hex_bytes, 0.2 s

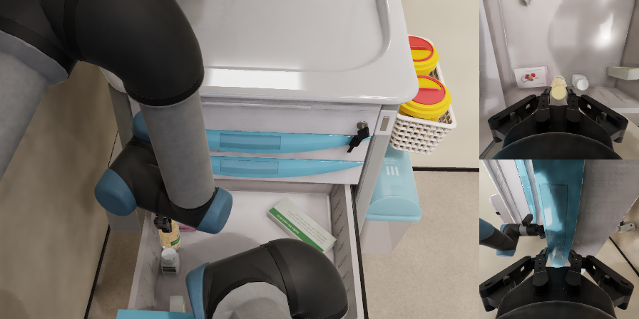R -37 1000 434, -46 -1 89, 0 100 1, 40. L -145 983 686, -1 100 0, -4 0 -100, 30. Camera 703, 1 75 66, 100 -1 0

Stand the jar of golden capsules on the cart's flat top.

800800800800800800FD88027FC7FB800800800FEF
